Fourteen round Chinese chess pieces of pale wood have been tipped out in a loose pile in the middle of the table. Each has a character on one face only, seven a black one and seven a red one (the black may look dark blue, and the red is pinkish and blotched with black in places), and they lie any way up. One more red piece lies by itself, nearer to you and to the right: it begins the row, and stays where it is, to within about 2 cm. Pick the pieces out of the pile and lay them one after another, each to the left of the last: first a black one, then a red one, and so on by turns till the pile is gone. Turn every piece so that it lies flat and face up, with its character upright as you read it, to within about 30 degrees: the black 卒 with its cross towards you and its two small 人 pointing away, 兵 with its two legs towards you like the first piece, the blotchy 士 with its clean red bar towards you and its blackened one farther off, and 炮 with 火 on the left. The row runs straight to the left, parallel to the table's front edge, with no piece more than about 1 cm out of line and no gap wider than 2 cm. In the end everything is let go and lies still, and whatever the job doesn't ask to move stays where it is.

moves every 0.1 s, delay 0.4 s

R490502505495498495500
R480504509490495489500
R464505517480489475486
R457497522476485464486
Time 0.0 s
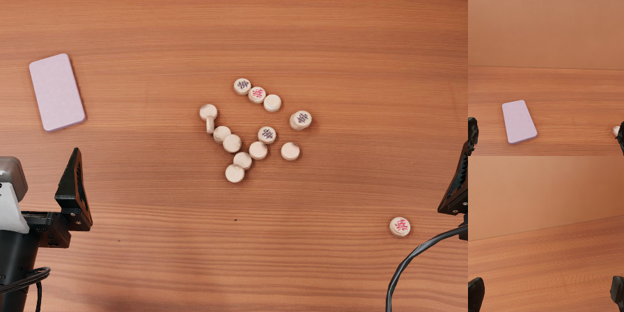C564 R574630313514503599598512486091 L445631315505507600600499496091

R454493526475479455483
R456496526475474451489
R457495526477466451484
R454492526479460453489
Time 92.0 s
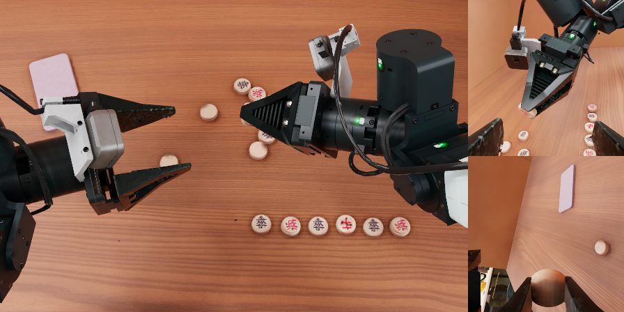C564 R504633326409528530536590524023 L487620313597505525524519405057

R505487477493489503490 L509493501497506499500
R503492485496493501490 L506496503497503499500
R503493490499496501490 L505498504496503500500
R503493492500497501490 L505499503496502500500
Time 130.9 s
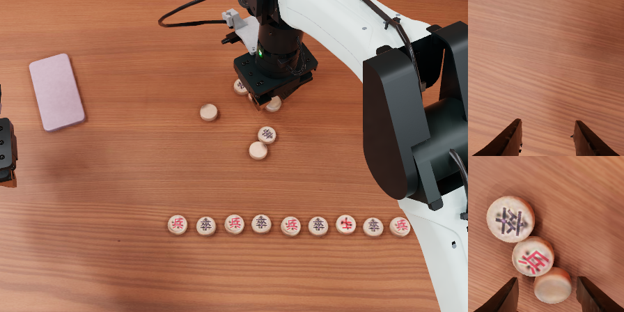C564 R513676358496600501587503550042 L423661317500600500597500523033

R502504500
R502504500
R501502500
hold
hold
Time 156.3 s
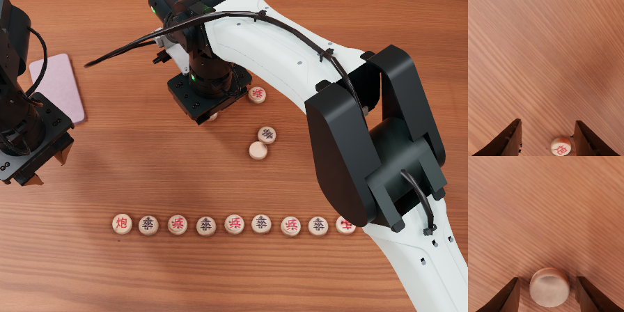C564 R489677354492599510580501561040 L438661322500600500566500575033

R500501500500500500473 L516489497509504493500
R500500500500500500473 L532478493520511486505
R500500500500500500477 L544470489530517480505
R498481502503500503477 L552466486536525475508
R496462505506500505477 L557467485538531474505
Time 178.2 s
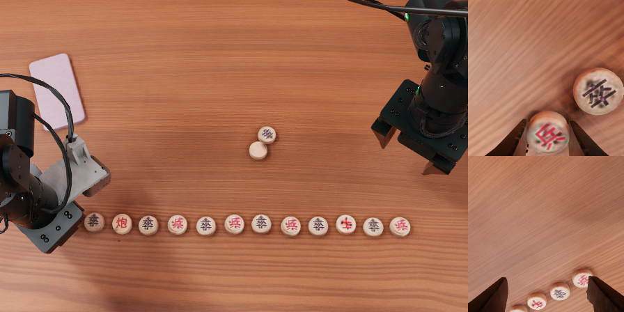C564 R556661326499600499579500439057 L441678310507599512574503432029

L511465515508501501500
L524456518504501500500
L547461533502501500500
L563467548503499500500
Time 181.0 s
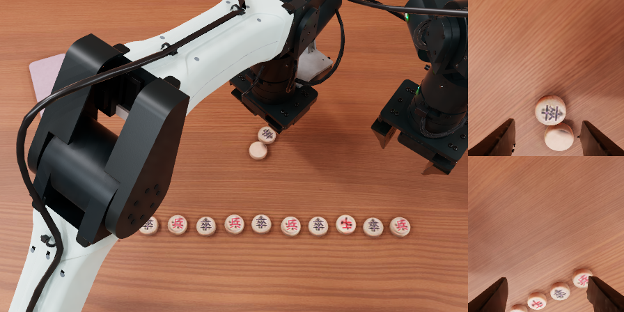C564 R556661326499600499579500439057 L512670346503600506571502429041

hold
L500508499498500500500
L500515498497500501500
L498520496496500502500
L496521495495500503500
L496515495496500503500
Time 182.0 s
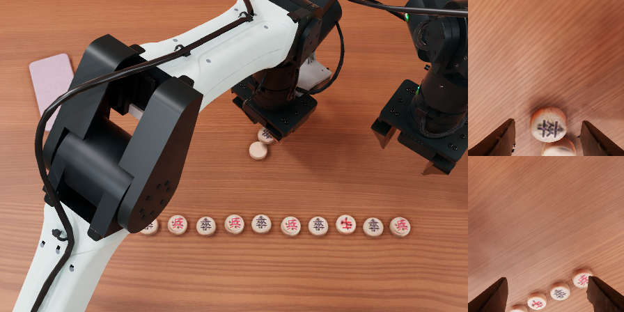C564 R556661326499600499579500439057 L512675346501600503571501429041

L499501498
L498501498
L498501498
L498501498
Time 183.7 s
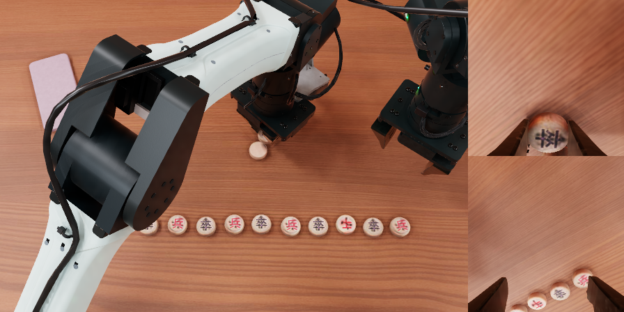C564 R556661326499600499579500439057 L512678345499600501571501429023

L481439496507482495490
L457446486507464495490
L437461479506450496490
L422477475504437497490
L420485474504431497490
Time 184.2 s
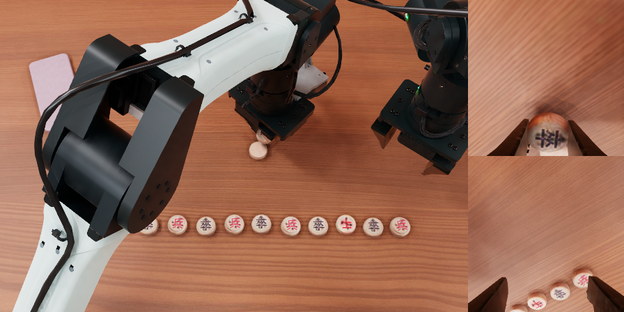C564 R556661326499600499579500439057 L510674343499600501573501431023

L423486474505427497490
L425486475506426498490
L425487475506425498490
L425489475506424498490
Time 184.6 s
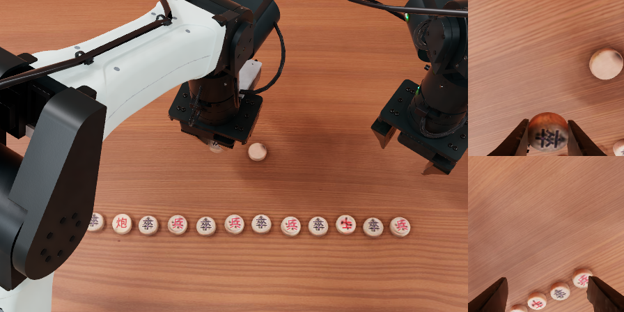C564 R556661326499600499579500439057 L493665335500600502593501464023

L423490473506425499490
L422491473506427500490
L423497472506433500490
L425504471506438501490
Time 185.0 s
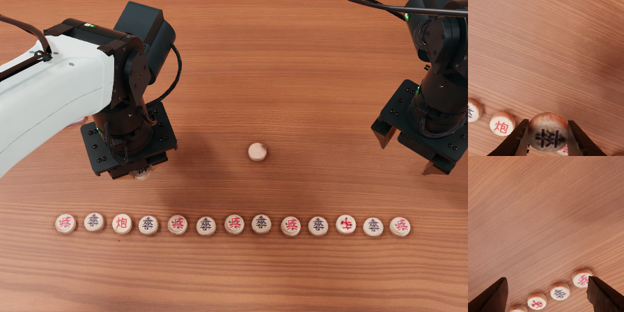C564 R556661326499600499579500439057 L464664323499600502589500545023

L451517480505454501490
L475527489504467502490
L493524496500482500490
L498520496496489499490
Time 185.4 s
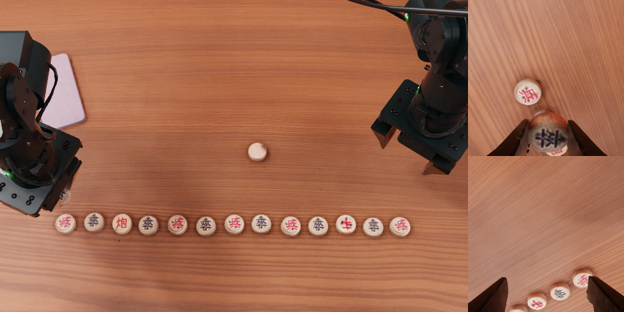C564 R556661326499600499579500439057 L441664315498600503541499591023

L498514499497494498490
L499511500498496498490
L500508500498497498490
L500506500499498498490
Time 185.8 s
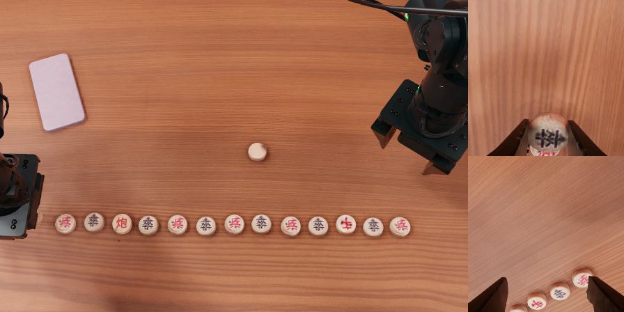C564 R556661326499600499579500439057 L430672310496600505502495600023

L499503501
L499501502
hold
hold
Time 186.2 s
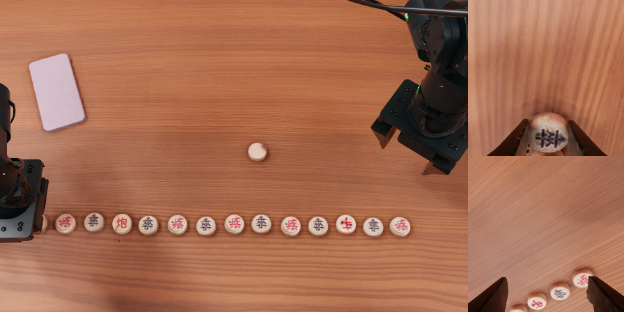C564 R556661326499600499579500439057 L430677309498600500499500600023

hold
hold
hold
hold
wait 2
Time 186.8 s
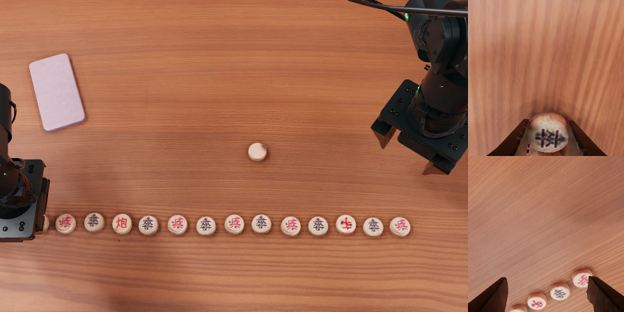C564 R556661326499600499579500439057 L431677310498600500498500600023

hold
hold
R490499502500496500500 L500501500
R479499505501491500500 L500503500499500500490
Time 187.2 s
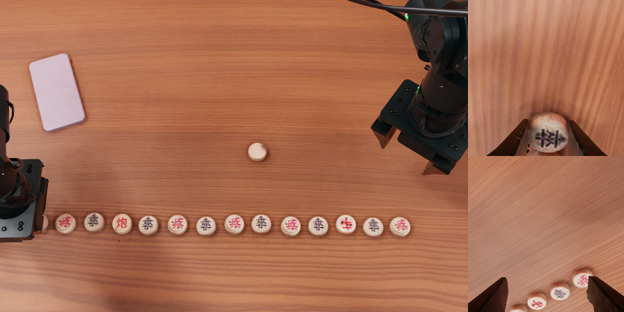C564 R556661326499600499579500439057 L430677310499600500497500600023

R458497511502479500494 L500503499499500500514
R443496515503469500494 L500502500499500500510
R432496518504457500491 L500500501500500500508
R428496518505450500494 L500499501
R428497519505446499493 L499488506505500501500
R427497519505444499500 L497478510510500502500
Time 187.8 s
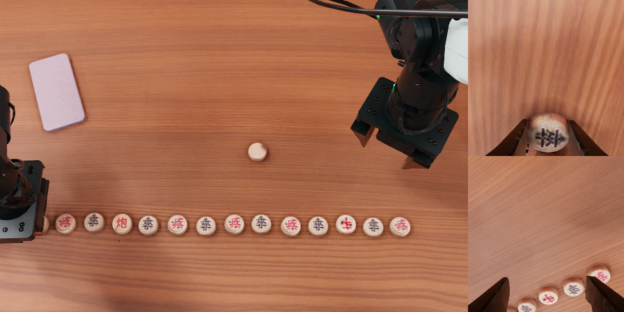C564 R549660328499600500584501446055 L430678310499600499497501600024

R438511518505449499500 L504463515509511502500
R449524516505453499500 L512453517505523502500
R473530510503467498500 L526459529502541501500
R488529507503477498500 L539465544504556500500
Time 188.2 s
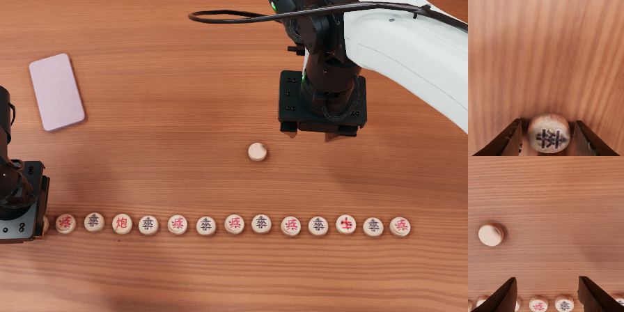C564 R524659334497600504600504492044 L430678309499600499497501600033

R498516505502487499500 L546475544501561500500
R503511500500493498500 L547483539498562500500
R505510497499496498500 L539486532499550499500
R505510497499498498500 L531487527501539499500
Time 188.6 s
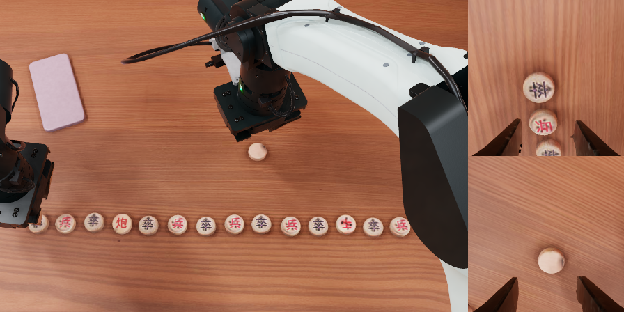C564 R505666339494600507591502542043 L435667313499600501519499598033

R505509497498499498500 L519489518502524499500
R504508497 L511491512502515500500
R504507498 L506492508502508500500
R503506498 L506493508502506500500
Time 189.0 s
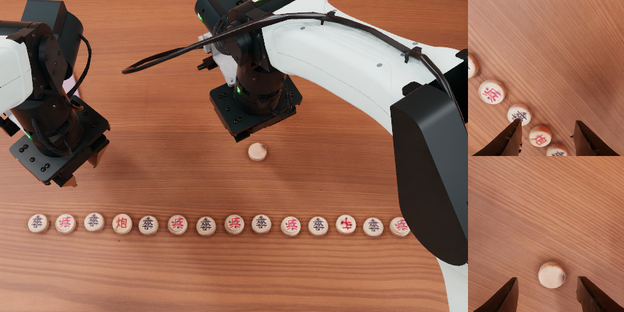C564 R504667341493599509587502549043 L449663323500600498568502573033

R502503499 L506493508503505500500
L506493508503505500500
L504494506502504500500
L502496504
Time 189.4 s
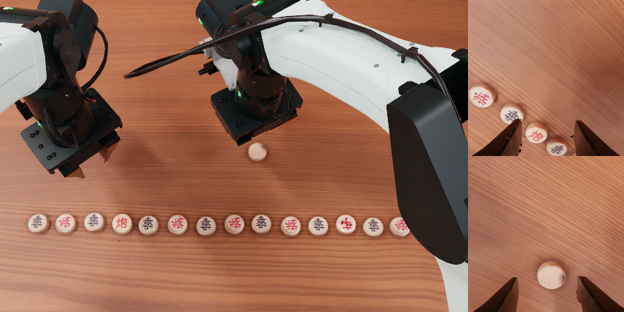C564 R505669340494599508587502550043 L451662325500600497577501564033

L501498502
hold
hold
hold
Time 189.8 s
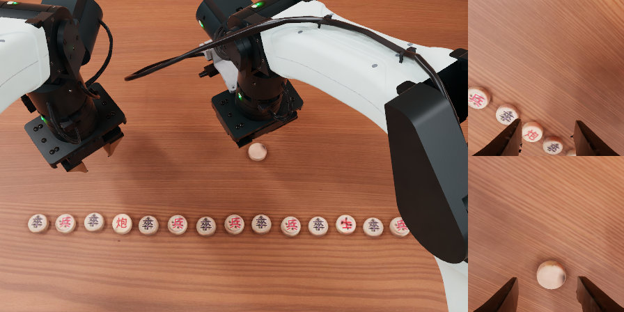C564 R505669340494600507587502550043 L453661327500600499579500561033

hold
R503506497499500498500
R507511495497500495500
R507516494496500495500
R506518494495500495500
R504515495496500497500
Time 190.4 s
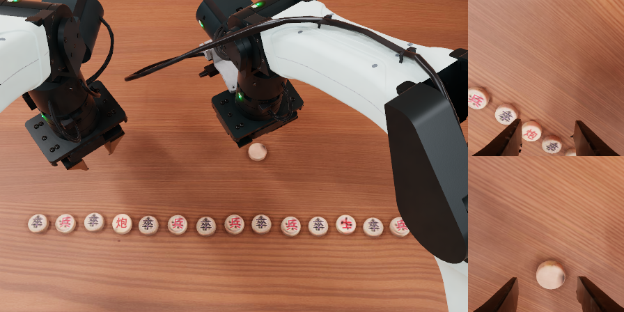C564 R505669340494600507587501550043 L453661327500600500580500560033

R502512496496500498500
R501508497497500499500
R501505497
R499502498
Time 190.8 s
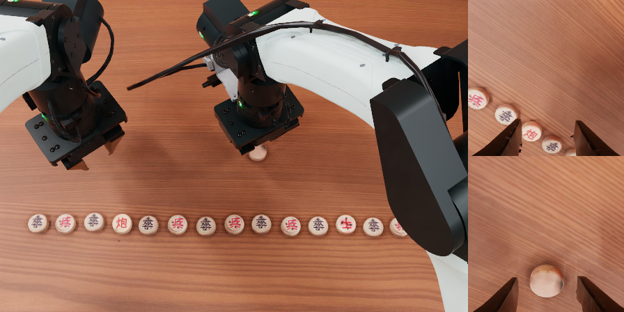C564 R507674339498600504587500550043 L453661327500600499580500560033

R500500498
R500500498
hold
R499500498
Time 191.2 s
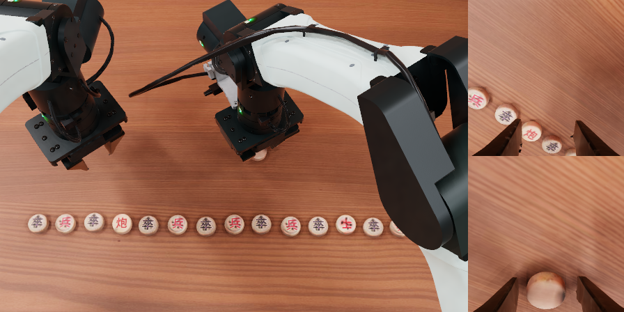C564 R508678338500600501587499550043 L453661327500600499580500560033

R499500498
R499500499499500500472 L506494497504502496500
R499500499499500500472 L512488495509504491500
R499500500500500500472 L523477490518511482505
R499499500500500500477 L532468485526517475505
R497482503503500503478 L538465481531524470508
R495465506507500505478 L540467479533529469505
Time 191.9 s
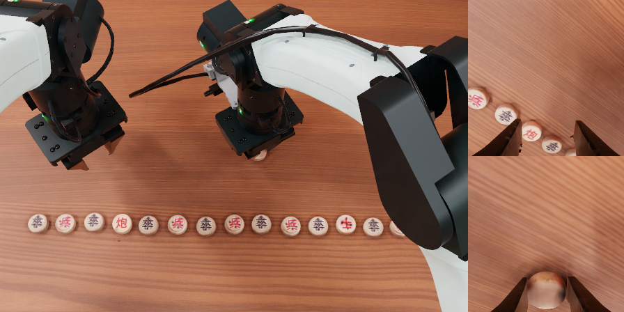C564 R508678338500600501587499550028 L453661327500600499580500560033

R495450504508508515490 L539470478535534471507
R494435503510516524490 L538471477537536473505
R493429492508526538490 L538471477539538475507
R496433484505533548490 L538471475540539478505
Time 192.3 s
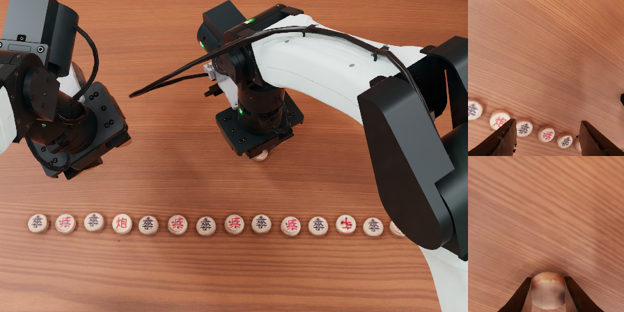C564 R508678337501600500587499550023 L462650326526592529584464541041

R498440472497533556490 L538472474541540481507
R496443465491530560490 L537471472542541483505
R495443460485521564490 L535472470543540485500
R495441456482513566490 L534472468543540487500
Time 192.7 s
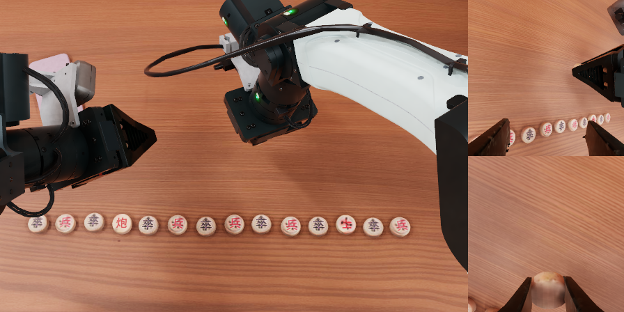C564 R507663337477596514591516538023 L472641323560564549576435492050

R496440452479500562490 L532476466540538490500
R497440446477489557490 L531481465537536492500
R498440444478479547490 L531484464533534494500
R501441441478472538490 L529487465529532497500
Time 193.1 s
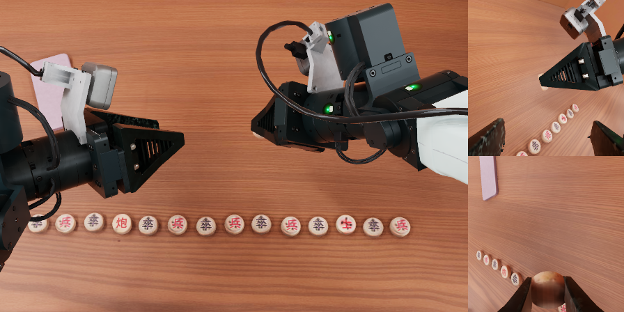C564 R508646331431565532572568516023 L482629320585528544552445435055

R503451448481474524490 L523492470521525499500
R504465456481477513490 L517491476518519499500
R504480470486485506490 L509491485513512499500
R504487481492491503490 L503495490507507500500
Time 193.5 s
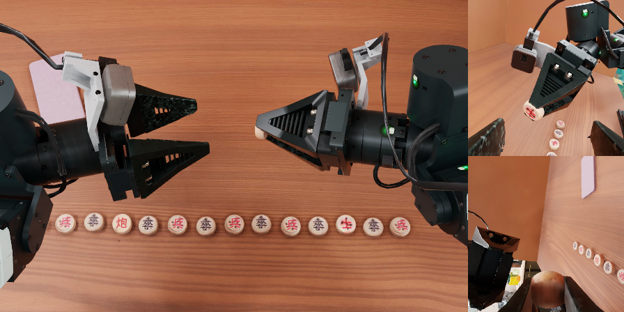C564 R507631322406522527526596513023 L491619316597505524524479405055

R504493488494496501490 L500498493504504500500
R503493492 L500497494504503500500
R503493494 L500497494504503500500
R503493496 L500498494503503500500
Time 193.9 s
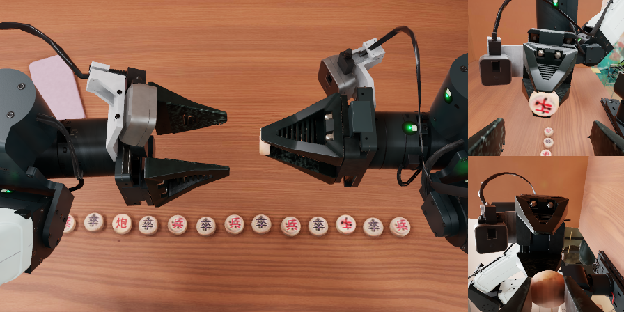C564 R507618310400502502502600503023 L497617309600500503503497400055

R503495497 L500498495503502500500
R501497498 L500498496
L500498497
L500498498
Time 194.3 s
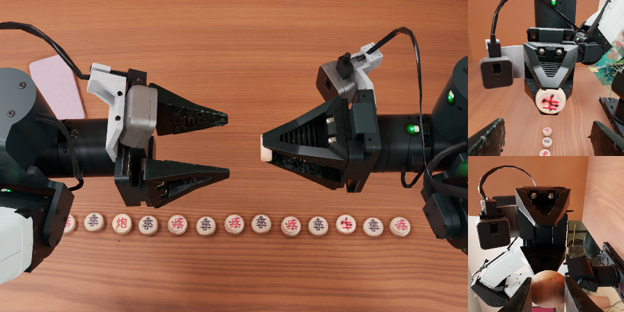C564 R507617308400501500501600500023 L497617309600500502502498400055

L500498499
hold
hold
hold
